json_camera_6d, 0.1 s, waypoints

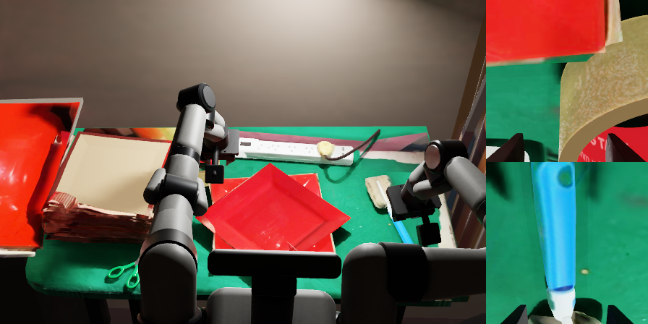R 351 117 1555, -5 50 86, -97 16 -15, 37. L -59 -3 1698, 1 50 87, -100 -2 3, 38. Camera 1227, 0 -72 -70
{"right": {"position": [0.351, 0.117, 1.555], "rotation": [0.217, 0.851, -0.478, -0.975, 0.162, -0.155], "gripper": 0.037}, "left": {"position": [-0.059, -0.003, 1.698], "rotation": [-0.034, 0.866, -0.499, -0.999, -0.025, 0.025], "gripper": 0.038}}

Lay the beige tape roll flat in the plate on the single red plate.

{"right": {"position": [0.351, 0.117, 1.555], "rotation": [0.221, 0.847, -0.483, -0.974, 0.163, -0.159], "gripper": 0.039}, "left": {"position": [-0.059, 0.000, 1.702], "rotation": [-0.034, 0.868, -0.495, -0.999, -0.027, 0.022], "gripper": 0.000}}
